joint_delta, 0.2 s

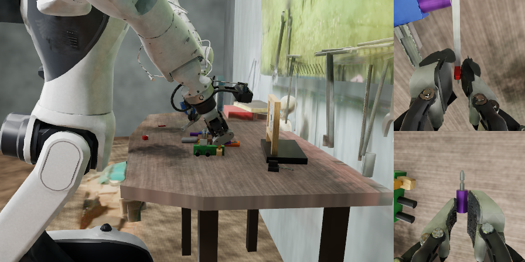R joints 10 -28 -37 -123 33 41 2, 388 -190 90, 49 23 -84, 7 -97 -23, 11. L joints -22 -49 52 -102 46 -37 -12, 337 200 69, -11 -24 -96, -93 37 1, 6. Camera 214 -1083 336, 10 97 -24, 99 -11 0

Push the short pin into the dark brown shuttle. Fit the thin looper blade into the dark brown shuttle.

R461478539473557482442489 L487472499552401506474494
